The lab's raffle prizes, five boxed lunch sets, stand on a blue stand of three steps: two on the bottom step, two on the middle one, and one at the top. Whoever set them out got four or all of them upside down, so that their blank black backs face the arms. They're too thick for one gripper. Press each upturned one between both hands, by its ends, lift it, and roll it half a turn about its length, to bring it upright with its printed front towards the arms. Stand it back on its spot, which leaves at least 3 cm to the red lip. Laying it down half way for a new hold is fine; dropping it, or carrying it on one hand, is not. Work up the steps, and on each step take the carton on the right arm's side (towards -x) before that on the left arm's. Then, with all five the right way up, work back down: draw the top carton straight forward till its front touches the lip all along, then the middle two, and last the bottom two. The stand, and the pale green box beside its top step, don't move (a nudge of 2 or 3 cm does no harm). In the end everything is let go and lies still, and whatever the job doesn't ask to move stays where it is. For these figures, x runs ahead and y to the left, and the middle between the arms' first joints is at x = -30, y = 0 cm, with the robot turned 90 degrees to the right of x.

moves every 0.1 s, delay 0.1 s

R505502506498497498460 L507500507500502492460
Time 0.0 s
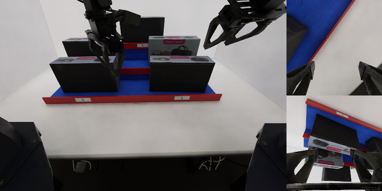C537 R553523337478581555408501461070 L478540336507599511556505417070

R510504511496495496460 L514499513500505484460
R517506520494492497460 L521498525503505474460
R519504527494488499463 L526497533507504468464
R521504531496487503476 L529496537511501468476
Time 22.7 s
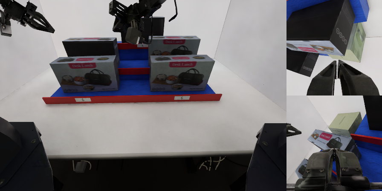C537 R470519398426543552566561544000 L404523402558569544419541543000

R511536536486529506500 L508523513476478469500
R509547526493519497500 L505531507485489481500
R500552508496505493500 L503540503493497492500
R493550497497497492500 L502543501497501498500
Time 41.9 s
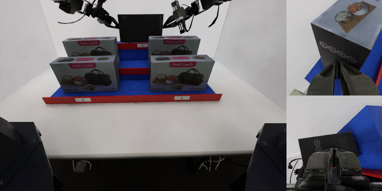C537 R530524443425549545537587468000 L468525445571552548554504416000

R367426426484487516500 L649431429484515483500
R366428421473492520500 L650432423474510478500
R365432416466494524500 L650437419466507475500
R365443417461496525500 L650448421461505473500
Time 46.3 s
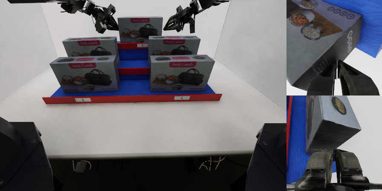C537 R533527447431554548518448584000 L468526448565558549425561527000

R518476502528482478500 L486474495536532537500
R517476501529481476500 L487476495538535538500
R517477501529481476500 L488477496538536538500
R515476501529481476500 L489480496537537538500
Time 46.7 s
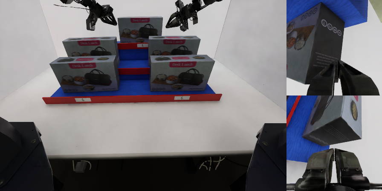C537 R536525447434556550482424563000 L465521446559563551434502575000

R515477502529481476500 L491482496537538538500
R514478502528481476500 L493483496537538537500
R513479501528481476500 L494484497537539537500
R511478501528480476500 L496485497537539537500
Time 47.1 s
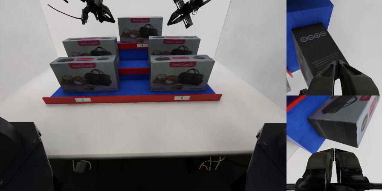C537 R538521447437558552447419527000 L463518446556564553489443581000

R508477501527480476500 L498484497537539537500
R506477500527480476500 L500484498537539538500
R503477500528479476500 L502484497537539538500
R500476499528479476500 L505486497537540538500
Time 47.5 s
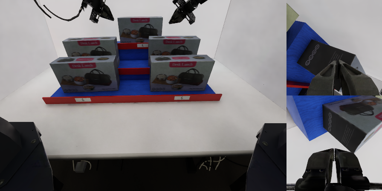C537 R540519447440560554424437486000 L461516446553564555554424536000

R496478498527479476500 L508486497537541538500
R493478498526479477500 L512486497536541538500
R492478498526478477500 L514486497536541538500
R492480498525479477500 L514486497536540537500
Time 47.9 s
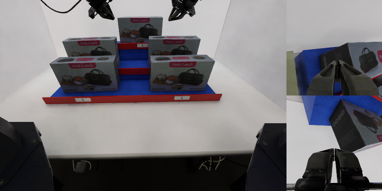C537 R538516447443560556419471449000 L462515447553563557585458468000

R492480498525479477500 L514485497536539536500
R494481498520484482500 L513487496528529527500
R496483498514489488500 L511487496520521519500
R498485499508495494500 L507488497510511510500
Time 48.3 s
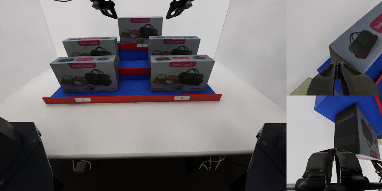C537 R535514446444560557432505427000 L465514447553562558567511427000

R501485499505498497500 L505489497505505504500
R502486500504499498500 L504489497502502501500
R502486499503500499500 L504489497
R502486499503500499500 L504489497
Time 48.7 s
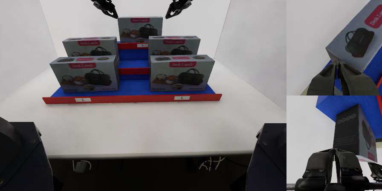C537 R535514446444560557434510425000 L466514447553562558562518424000

R501485499503500499500 L502489498
R501489500 L502490498
R500495500 L502493498
L502496499
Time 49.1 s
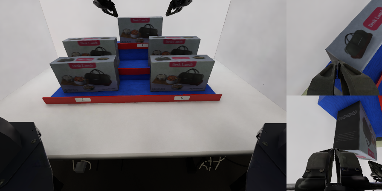C537 R535511446445559558434512426000 L466512446554561558562519423000

R500498500
hold
hold
hold
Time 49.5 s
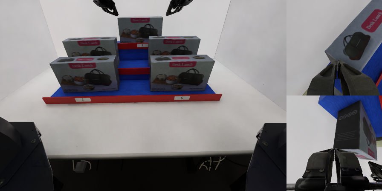C537 R535510446445559559434512426000 L467511446554561558561519423000

hold
R495500493501502500500 L496500498502506505500
R490500487501504500500 L492500495504513509500
R489515489501499497500 L492517498503513509500
R491534494500493493500 L494540501500511508500
R496546498499490492500 L494554503498508507500
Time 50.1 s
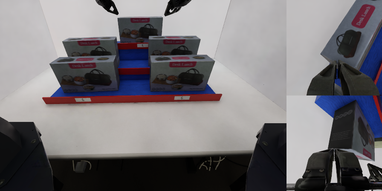C537 R532511443446559560435517426000 L468511444556563553546529416000

R501556501497491492500 L495554503497507506500
R501555501496492493500 L499554501497507505500
R501548502497494494500 L501548501498506504500
R501539503498495496500 L500538501498504503500
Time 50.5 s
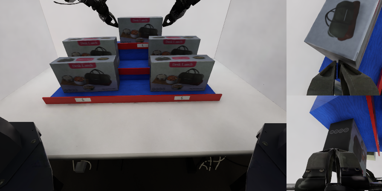C537 R531524442446565554446522419000 L466526445556568548535532412000

R500535502498496497500 L501533501498503502500
R482523496497495500500 L520521497498505499500
R465514490497494503500 L539512492498506496500
R452510481496490503500 L551507483497509496500
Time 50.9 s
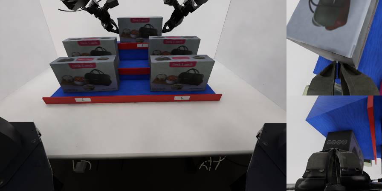C537 R530531442446567551450524416000 L467532445556569545531533411000

R440510471496486503500 L564508474496512496500
R442511463496482500500 L563508464496515499500
R445510456496479498500 L561507456496516501500
R448509452496478498500 L562507453496516501500
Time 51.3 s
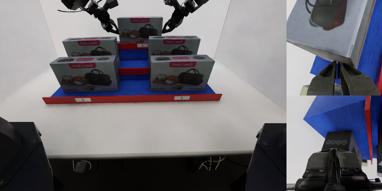C537 R530531440444567548456525414000 L467533441557570543527533410000

R450508453496478498500 L561506452497516501500
R452506459496482499500 L562505457497515500500
R453505464496485500500 L563504463497514499500
R454504471496488501500 L563503471497512498500
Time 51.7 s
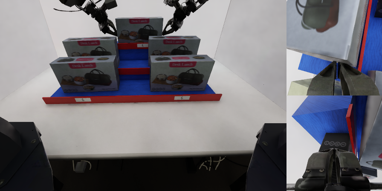C537 R529532432441571539470526408000 L467533433556573539520534408000

R454505475496490502500 L563504475497511498500
R471509483497493499500 L547507482497509500500
R487512489498495497500 L530510487497507502500
R501510498498499497500 L516509495498503502500
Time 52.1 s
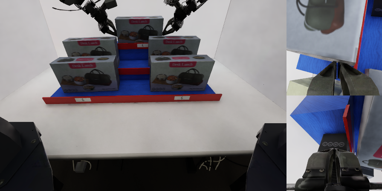C537 R529532431442572538472526408000 L467533431555574539518534408000

R515508508499504499500 L502507504499499501500
R516501508499506500500 L499500504499498499500
R518496507499506501500 L496496503499496498500
R528487501501502498500 L488484491501504504500
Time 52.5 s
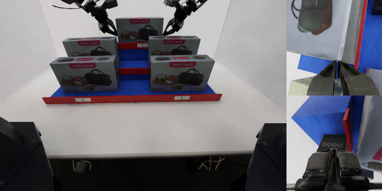C537 R531533431443573538472527408000 L467533431554575539517535408000

R538479495502498495500 L480470480504511511500
R553474484501497494500 L487467463504520515500
R561476474498497494500 L495474452503525517500
R562483469495498496500 L524492458503526513500
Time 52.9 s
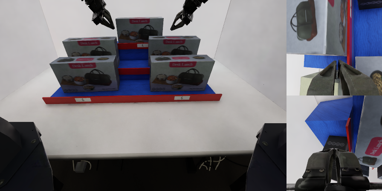C537 R542524427446575538477530408000 L464522423550580534496542409000

R559489467493499497500 L550505468504526508500
R551499467491501499500 L571518479506526504500
R545505468490502500500 L576522486507524502500
R537518470489502502500 L572526494508520501500
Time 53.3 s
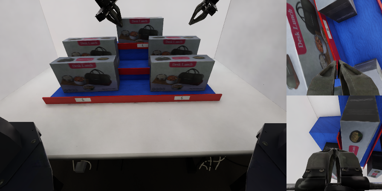C537 R562519415448579532479525405000 L484520413552581525459550423000

R532526471487502503500 L568531499509517500500
R524529477488502503500 L553525501508513500500
R516525483490502503500 L538521502505508499500
R509518490494501503500 L518517503501503499500
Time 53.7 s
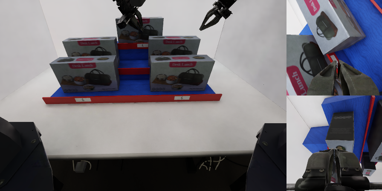C537 R570524408447581525477515404000 L503525411556579524447557438000

R505514494496501502500 L506514503
R504511497497501502500 L499513503
R505509498497501501500 L498512503
R505509499497501501500 L498512503
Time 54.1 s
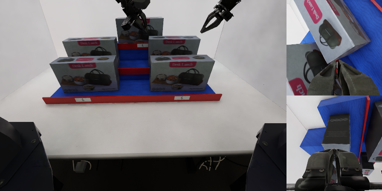C537 R570526406446581523477512403000 L506526411557578525446559440000

R505509498497501501500 L498512503
R505509499 L498509502
R504508499 L498505502
R500508499 L498502501
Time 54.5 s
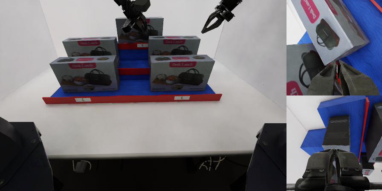C537 R572527406446581523476511404000 L507528411557578524446558439000

R499504499 L498501501
R499503500 L498502500
hold
hold
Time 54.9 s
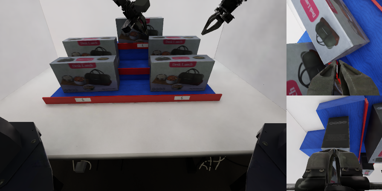C537 R572528406446581522476510403000 L506528412557578524446558439000

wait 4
R499518501 L501519500
R498536501 L502537501500501501500
R498547501 L502549499
R498546500 L503550497
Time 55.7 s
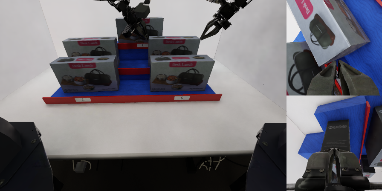C537 R572538406446581522475510404000 L506538413557578524446558439000

R497541500 L503544496
R496537499500498500500 L504540495
R495529499 L504532495
R494523499 L505527494
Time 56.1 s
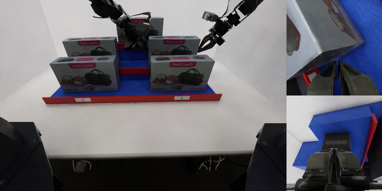C537 R572551406446581521476509403000 L506551413557578525446558439000

R482511499501497502500 L518515488499504499500
R468501499501495504500 L531506481499506497500
R463497494500494504500 L539502471498507497500
R460497489499492504500 L543501463497507497500
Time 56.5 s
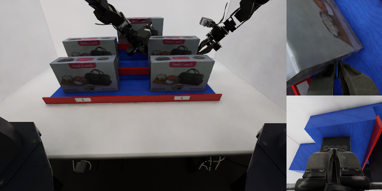C537 R570553407444580522476510403000 L508554412558577524447559439000

R463498482499490503500 L542501454498506499500
R466497476500488502500 L542500447498506500500
R470497471499488502500 L543499440499506500500
R475496469499488501500 L545498436499507500500
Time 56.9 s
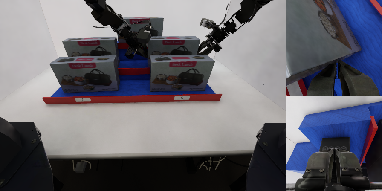C537 R569554403443579520479509403000 L507555407557578527452558435000

R477495470500489501500 L545497437499507500500
R478494472500489501500 L545497438499507500500
R478494479500491502500 L543495446500507499500
R478493483500491502500 L542495452500508499500
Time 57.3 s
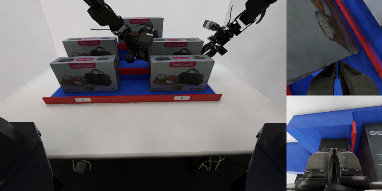C537 R569555394442580516485508402000 L507556396555578529454557432000

R476493488500492502500 L540494462500509499500
R476492491500493502500 L541494466500510499500
R487496492500495500500 L532497472500510500500
R498498493500496498500 L524498478501509501500
